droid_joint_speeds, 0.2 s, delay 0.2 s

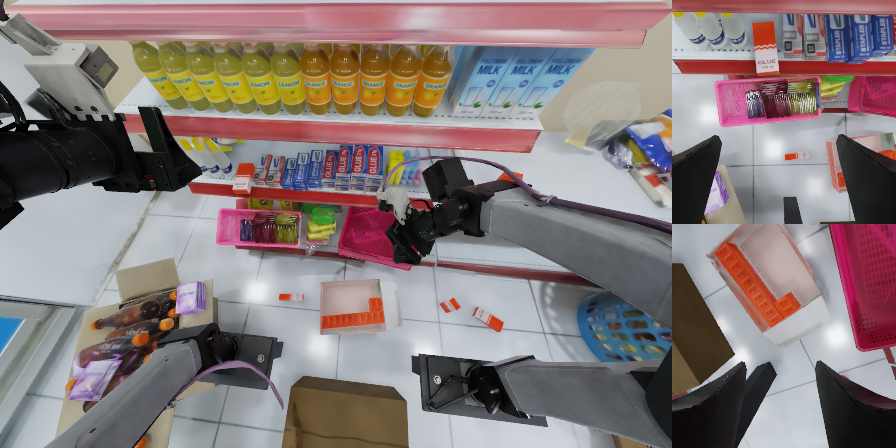R joints 19 95 55 -36 -29 -37, 260 -113 458, 4 53 -85, 86 -44 -24, 52. L joints 16 59 74 -52 14 9, 276 310 713, 81 -2 -58, -1 -100 2, 87. Camera 58 4 976, 45 8 -89, 10 -99 -4

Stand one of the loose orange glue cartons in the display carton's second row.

[0.22, 0.51, 0.05, 0.37, -0.09, -0.02, 0.40, 0.00, 0.00, 0.00, 0.00, 0.00, 0.00, 0.00]
